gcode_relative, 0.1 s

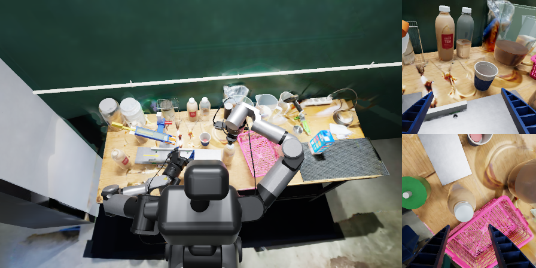R 406 -185 289, 14 1 -99, 91 -40 12, 55. L 410 90 155, 89 -38 -25, -35 -92 17, 100. Camera -181 -18 1344, 51 1 -86, -1 -100 -2

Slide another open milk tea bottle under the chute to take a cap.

T1 G91 G1 X0.0 Y0.0 Z0.0 A0.0 B0.0 C0.0 S56.3
T2 G91 G1 X-3.8 Y19.2 Z1.3 A0.0 B0.1 C1.7 S100.0
